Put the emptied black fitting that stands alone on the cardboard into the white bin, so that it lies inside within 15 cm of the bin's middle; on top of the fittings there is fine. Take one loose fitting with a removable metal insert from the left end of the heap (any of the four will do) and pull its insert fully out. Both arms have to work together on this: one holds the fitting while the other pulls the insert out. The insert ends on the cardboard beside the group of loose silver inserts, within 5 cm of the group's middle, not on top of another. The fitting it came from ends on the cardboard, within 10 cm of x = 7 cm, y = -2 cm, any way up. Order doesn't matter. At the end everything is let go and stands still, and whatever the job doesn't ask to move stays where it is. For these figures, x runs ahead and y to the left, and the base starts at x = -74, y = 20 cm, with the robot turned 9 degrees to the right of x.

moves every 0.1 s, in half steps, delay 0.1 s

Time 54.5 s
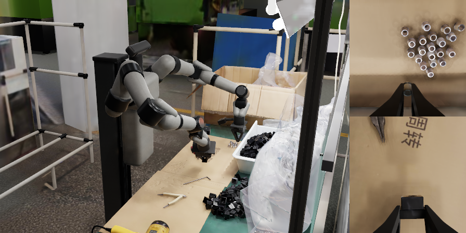C520 R533701656511585551598499481023e476615576 L582704712501600501543498590007e524619750

R500508500 L499514498
R500512500 L499514496
R500516500 L499514496e502496495
R500516500 L499516496e502496495
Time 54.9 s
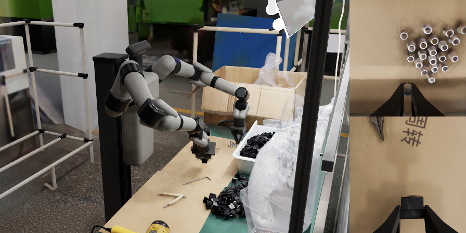C520 R533702655511585551598500480023e477615576 L582707713500600501543499590007e524621749

R501514502 L501512497
R501514502 L507506495
R501514502 L505508496
R501514502 L501512497
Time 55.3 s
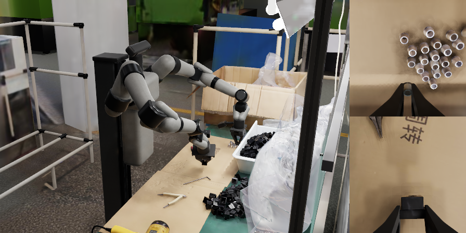C520 R533705655510586551598500480023e477617576 L582709713500600501543499590007e525621748

R501512502500500500490 L499514496
R501510502 L499512496
R500512500 L500512496
R500514500 L500512496
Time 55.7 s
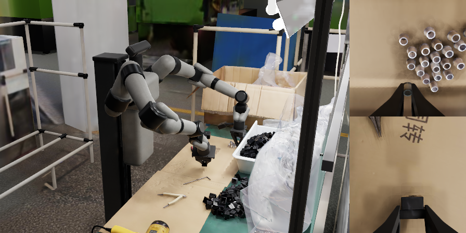C520 R533706656510586551598500480023e478618577 L582711713500600501543499590007e525622748

R500514500 L499514496
R501512502 L499514496
R501512502 L499514498e501496497
R501510502 L499512498e501494497
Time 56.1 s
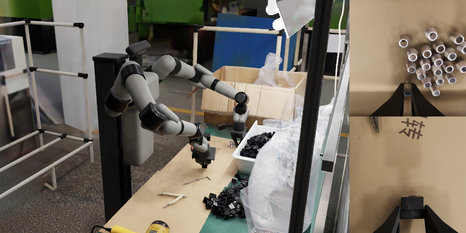C520 R533708655510586550598500480023e478619577 L582713713500600501543499590007e525623748

R499506503 L499504498
L500500496
L500502496
L500502496
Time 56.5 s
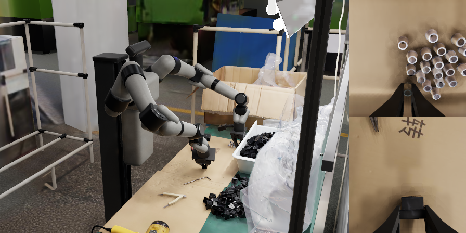C520 R533709655510586550598500480023e478620577 L582713713500600501542499591007e525622747

L500502496
hold
hold
hold
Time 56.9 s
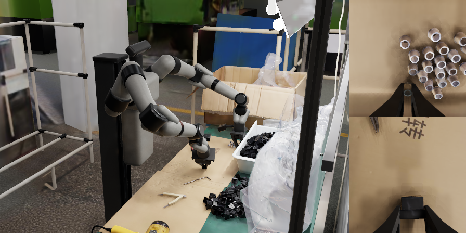C520 R533709656510586551598500480023e478620577 L582713712500600500542499591007e526622747

hold
R501502497500500500517 L500500500499498498514
R501500497500500500517 L500500500500498500510
R499500498498500501515 L499500503500500500508
hold
L497500503
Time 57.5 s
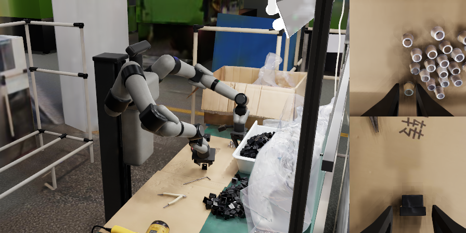C520 R533709655510586551598500480039e478620577 L582714712501600500542500591016e525622747

hold
hold
R500482500 L499480503
R500462500 L499462503
R495432504 L497434503
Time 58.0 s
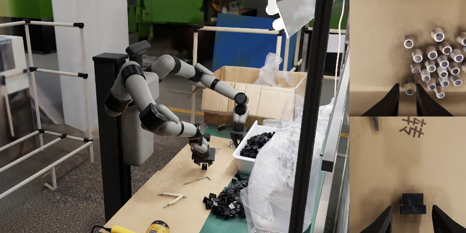C520 R533708656510586550598500480039e478619577 L582712712500600499542501591016e525621748

R496416500 L494420507
R496422501 L493424509
R496436500 L492436512
R495466498 L492468507
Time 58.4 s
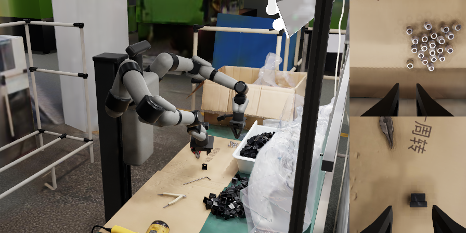C520 R531695657510586550598500481039e475612575 L580699712501600499542501591016e523612750

R501484497 L498490505
R504496499
R504496499
R504496499
R504496499
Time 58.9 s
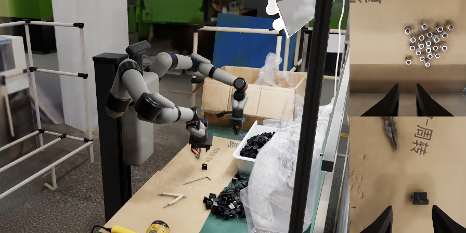C520 R530691657510586550598500481039e474609575 L580695713501600500542500591016e522609751

R504496499
hold
hold
hold
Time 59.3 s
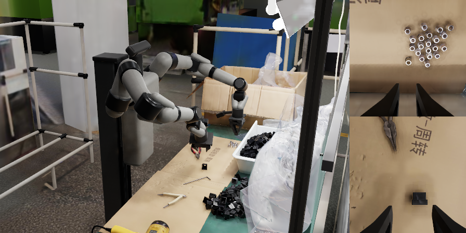C520 R530691657510586550598500481039e474609575 L580695713501600500542500591016e522609751

hold
hold
hold
hold
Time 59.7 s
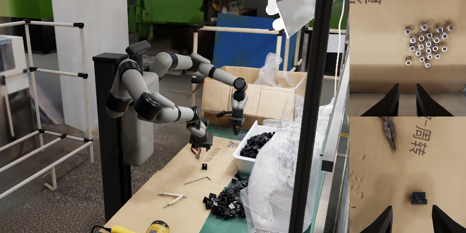C520 R530691657510586550598500481039e474609575 L580695713501600500542500591016e522609751

hold
hold
hold
hold
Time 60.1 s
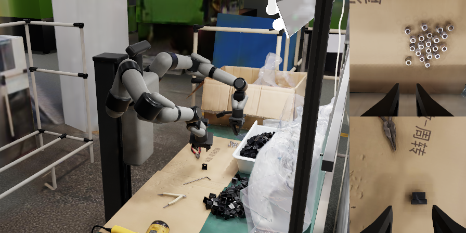C520 R530691657510586550598500481039e474609575 L580695713501600500542500591016e522609751

hold
hold
hold
hold
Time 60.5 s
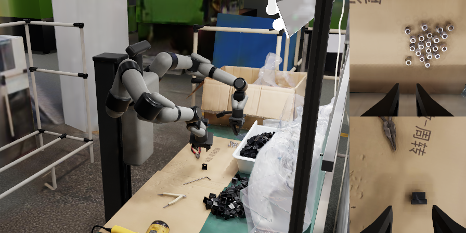C520 R530691657510586550598500481039e474609575 L580695713501600500542500591016e522609751

done
